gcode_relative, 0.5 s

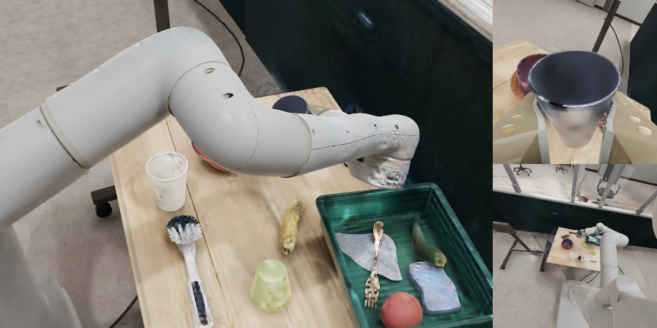R 651 61 177, -26 89 -38, 88 38 29, 69. Camera 231 -831 971, 25 69 -68, 94 -34 0

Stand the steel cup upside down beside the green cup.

G91 G1 X-35.9 Y-84.7 Z17.8 A10.8 B-35.0 C1.7 S63.5
